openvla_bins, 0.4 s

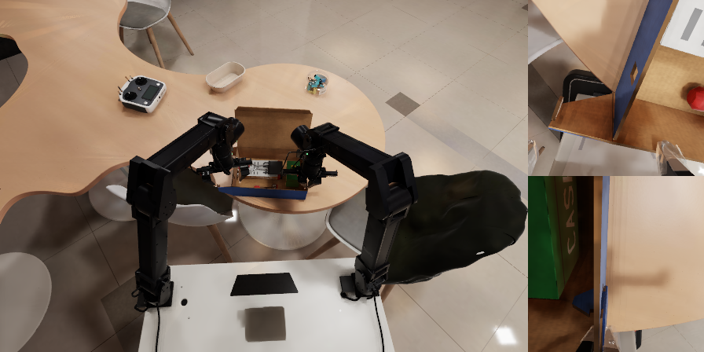R 145 34 933, -1 58 81, 100 6 -2, 5. L -120 20 911, 1 61 79, 98 -16 11, 75. Camera 875, 1 -53 -85

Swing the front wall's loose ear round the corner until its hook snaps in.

128 128 128 128 128 128 0 142 133 129 132 104 93 218
